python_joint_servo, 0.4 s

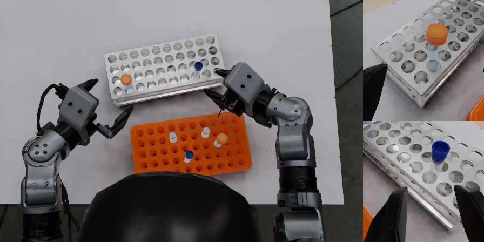R joints -25 -7 -2 11 -16 12 60, 306 -53 111, 46 74 -49, 85 -53 -2, 38. L joints 1 20 11 -18 -4 25 -44, 267 143 126, 72 -53 -45, -59 -81 2, 82. Camera 110 5 798, 17 1 -99, 4 -100 0
right.servo_j([-0.443, -0.128, -0.038, 0.187, -0.283, 0.212, 1.056])
right.gripper.move(0.038)
left.servo_j([0.026, 0.354, 0.186, -0.314, -0.064, 0.432, -0.769])
left.gripper.move(0.082)

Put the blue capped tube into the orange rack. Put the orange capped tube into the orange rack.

left.servo_j([0.031, 0.355, 0.168, -0.314, -0.066, 0.431, -0.754])
